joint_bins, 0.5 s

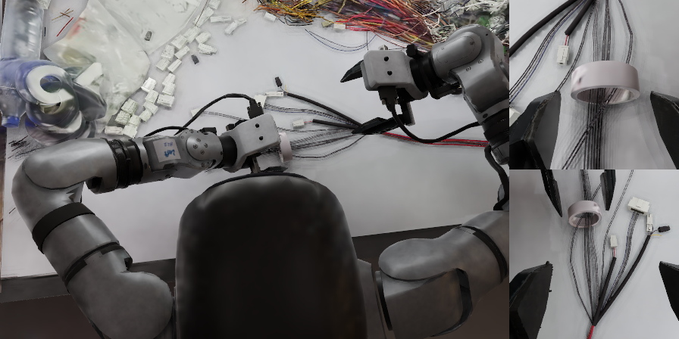R joints -45 -72 34 9 36 6 79, 267 -159 122, -3 71 -70, 100 3 -1, 78. L joints -83 50 -107 -11 -69 4 -2, 238 -41 30, 13 -77 -62, -99 -16 0, 68. Camera 41 19 742, 23 -3 -97, -12 -99 0

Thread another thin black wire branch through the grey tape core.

128 128 128 128 128 128 128 255 84 224 124 63 124 142 86 231
